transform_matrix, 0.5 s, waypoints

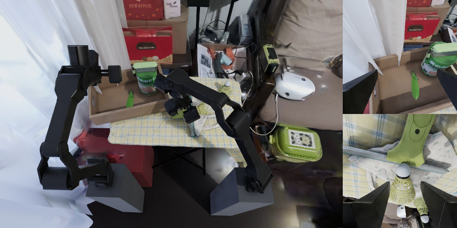R 310 -43 92, 18 -35 -92, 93 36 4, 44. L 348 314 279, 76 1 -64, 2 -100 2, 85. Camera -185 20 887, 50 2 -87, 3 -100 -1
right matrix: -0.314 0.933 0.176 0.310 0.868 0.357 -0.346 -0.043 -0.385 0.044 -0.922 0.092; gripper: 0.044
left matrix: 0.644 0.024 0.765 0.348 0.027 -1.000 0.009 0.314 0.765 0.015 -0.644 0.279; gripper: 0.085

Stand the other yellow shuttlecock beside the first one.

right matrix: -0.305 0.936 0.175 0.318 0.855 0.350 -0.382 -0.059 -0.418 0.033 -0.908 0.045
left matrix: 0.643 0.022 0.766 0.348 0.026 -1.000 0.007 0.314 0.766 0.015 -0.643 0.279
